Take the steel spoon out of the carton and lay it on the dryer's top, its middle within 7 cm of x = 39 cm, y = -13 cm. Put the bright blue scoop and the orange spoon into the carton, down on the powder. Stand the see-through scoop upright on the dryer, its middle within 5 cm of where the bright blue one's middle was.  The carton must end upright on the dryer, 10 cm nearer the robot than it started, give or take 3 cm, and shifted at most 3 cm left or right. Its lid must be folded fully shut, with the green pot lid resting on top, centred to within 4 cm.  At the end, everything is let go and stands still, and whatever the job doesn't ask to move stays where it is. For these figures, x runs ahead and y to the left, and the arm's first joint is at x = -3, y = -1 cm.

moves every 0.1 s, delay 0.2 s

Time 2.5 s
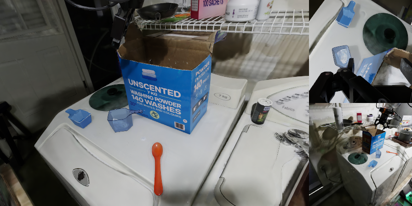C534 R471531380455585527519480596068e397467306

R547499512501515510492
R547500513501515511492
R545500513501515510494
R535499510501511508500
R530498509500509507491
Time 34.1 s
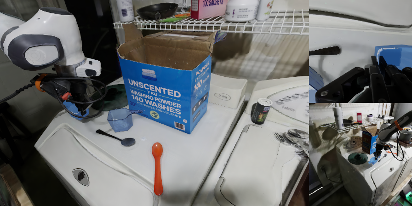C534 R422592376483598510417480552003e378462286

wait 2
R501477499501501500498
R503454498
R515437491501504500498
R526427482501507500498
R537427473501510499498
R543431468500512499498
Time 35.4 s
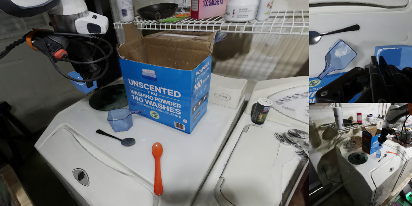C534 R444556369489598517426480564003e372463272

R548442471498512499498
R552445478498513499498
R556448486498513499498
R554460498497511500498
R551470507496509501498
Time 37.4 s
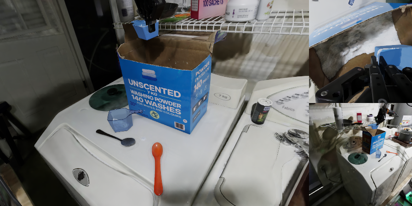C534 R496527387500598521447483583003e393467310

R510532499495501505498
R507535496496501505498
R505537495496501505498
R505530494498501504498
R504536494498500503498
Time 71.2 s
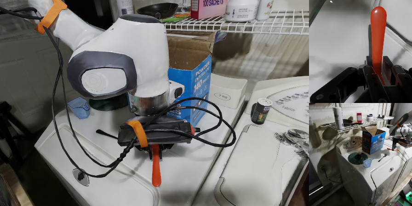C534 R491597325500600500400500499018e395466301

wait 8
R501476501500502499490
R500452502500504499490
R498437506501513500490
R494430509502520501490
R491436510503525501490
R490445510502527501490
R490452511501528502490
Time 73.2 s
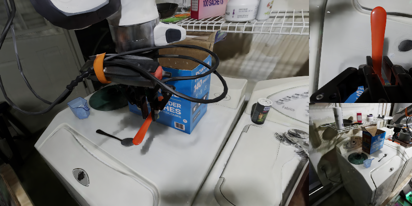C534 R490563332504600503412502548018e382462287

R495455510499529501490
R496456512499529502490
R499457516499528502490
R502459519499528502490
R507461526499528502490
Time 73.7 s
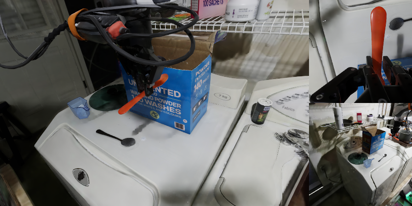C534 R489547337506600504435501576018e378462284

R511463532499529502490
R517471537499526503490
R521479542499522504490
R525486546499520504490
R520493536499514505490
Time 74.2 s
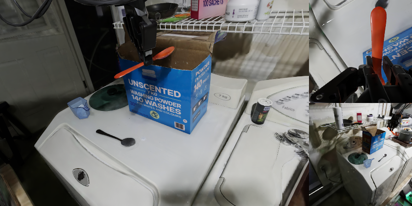C534 R492533347510599504463500593018e380462288

R521498537498511505490
R523500539499509505490
R526499545499509504490
R521500539499507504490
R522502542499507504490
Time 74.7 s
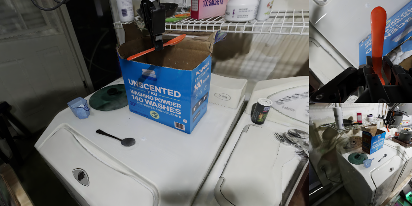C534 R500530359510599503478500597018e387463299

R523503544499507505490
R526502548499508505490
R522503541499507505490
R523512541498506505490
R523521541497506505490
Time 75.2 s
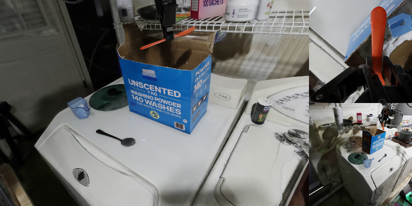C534 R508528371510599502487499599018e396468310

R522525540497506506490
R518537532496505507490
R513546523495503508490
R508544515496502508490
R504547509496500508490
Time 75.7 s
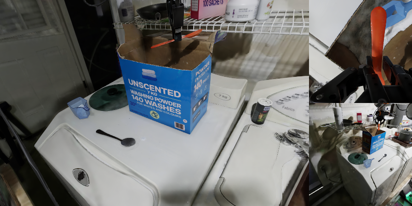C534 R514535382509600497493503600018e405475320

R502549506497499507490
R500545505498498507490
R501549503499495506490
R503553502500492504490
R503556500501489504490
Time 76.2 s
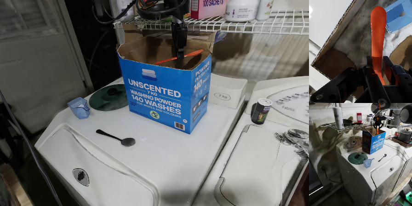C534 R516550382504600491493509599018e410480325

R502549499501489504490
R501544498501489503490
R500539498502490503490
R499535499502491503490
R499532499502492503490
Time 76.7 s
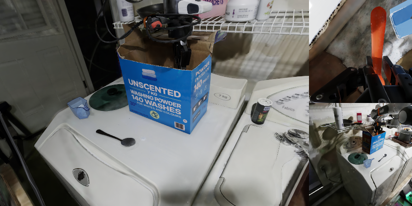C534 R517564381504600491484509598018e411482327

R499529500501493503490
R499526500501493503490
R499524501501494503490
R499523501501494503490
R500522500501494503490
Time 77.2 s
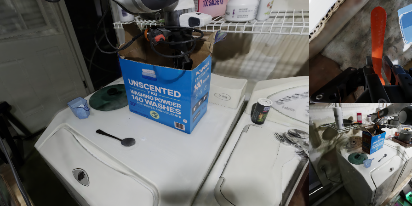C534 R517571380504600492479509597018e412482327

R500522500501494503490
R500520500501495503490
R500517501501496503490
R499515502501497503490
R499513502501497503490
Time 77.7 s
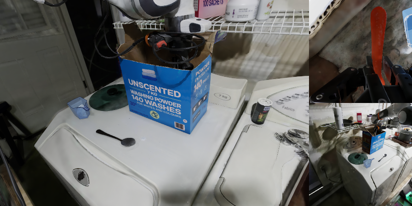C534 R518574380504600492476509597018e412483327

R499513502501497503490
R499513502501497503490
R500512502501498502490
R500508502
R501505502
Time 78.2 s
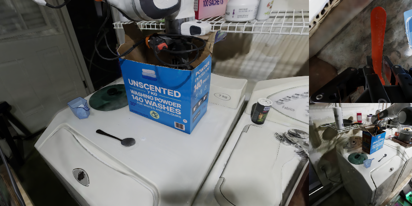C534 R517576380503600492474509596018e413483327

R501502501
hold
hold
hold
hold
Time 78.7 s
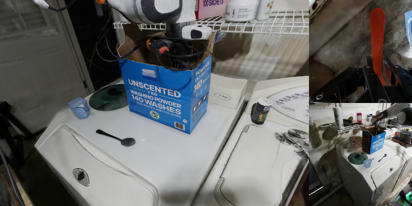C534 R517577380502600493473508596018e414484327

R501499501500500500514
R501499501500500500512
R501499501500500500512
hold
hold
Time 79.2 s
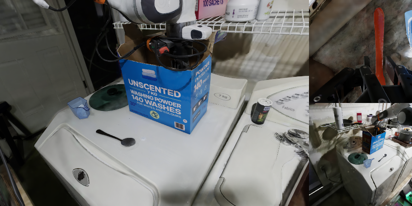C534 R517577380502600493474508596030e414484327

hold
hold
hold
hold
hold
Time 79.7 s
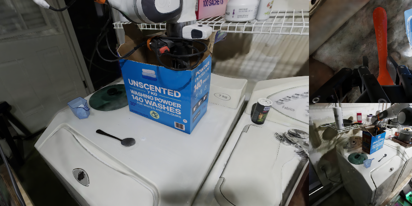C534 R518577380502600493473507596030e413483327

hold
R498476499
R498453499
R495434499500504499500
R491424497500508498500
R486430494500516496500
R482440493499522494500
R478452492498526493500
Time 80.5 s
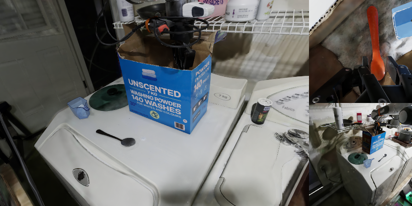C534 R518558383504600496477505597030e411481325

R475459492497528492500
R470468490497529492500
R466474487497529492500
R460482483498529492500
R456488480499529492500
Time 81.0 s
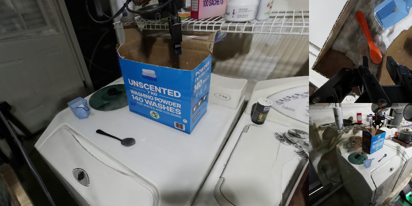C534 R512542384511599494508505600030e404475321

R454496478499527492508
R456501479500524492508
R461504481501520492506
R471505484501514494500
R475505485501512495500
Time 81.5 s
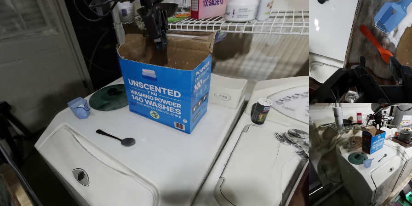C534 R500539381516598488538505592038e395469315

R478504487501510495500
R480504488501510495500
R480503490500509495500
R481503491500508495500
R482502491500507495500
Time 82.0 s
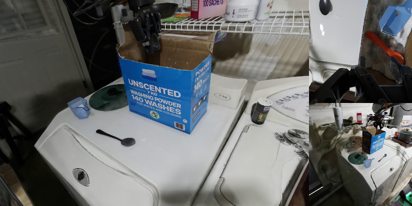C534 R494540378517598486549503587038e390466310

R482502492501507495500
R484502492501506495500
R486502493501505496500
R489501493500503497500
R491501494500502497500
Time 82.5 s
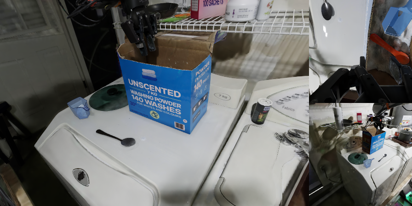C534 R491540377519597485555502584038e388465307

R493501495500502497500
R493501495500502497500
R493501495500502497500
R493501496
R494501496
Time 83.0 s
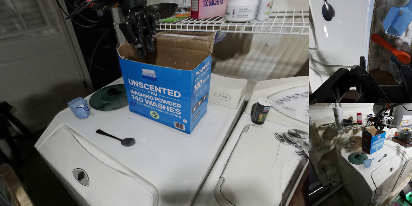C534 R490540377520597485556502583038e387464306

R497501497
R499500498
hold
R502500501
R502500501
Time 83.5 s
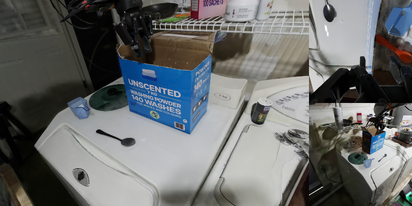C534 R488540375521597485557500582038e386464304

R502501501
R502501501
R502501501
R502501501
R502500501
R502501501
R502500501
R502500501
R502500501
R502499501
R502499501
R502499501
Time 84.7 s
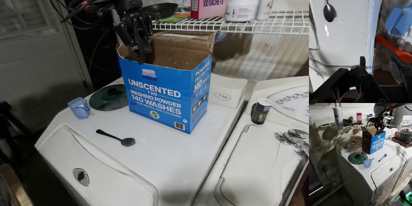C534 R488541376521597485557500582038e386464304

hold
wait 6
R502511498
R504520497
R505526496
R505529496501499500496
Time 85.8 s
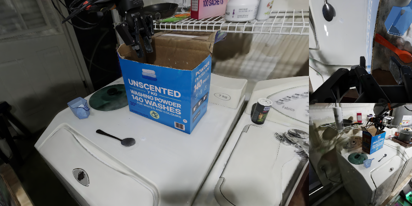C534 R489541376521596484557501582038e386464305

R503526496
R502522496
R500517496
R499512497
R498511497
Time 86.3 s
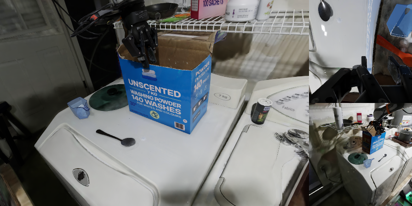C534 R492550375521596484557501582034e388465307

R499511497
R499511497
R499511497
R498510497
R498508498
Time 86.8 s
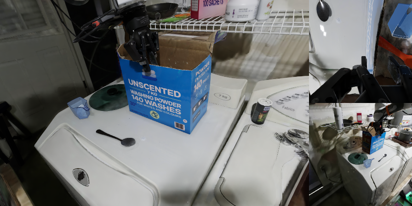C534 R492553374522596484557501582034e388465307

R498507498
R497505498501499501466
R497505498501499501466
R497504498501499501470
R497504498501499501479
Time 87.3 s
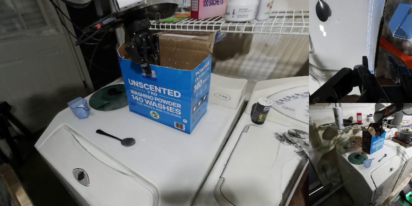C534 R492554374521596484557501582021e389465307

R497503499501499500489
R496503497500499501495
R496503497500499501495
R496503497500499501495
R496503497
R496503497
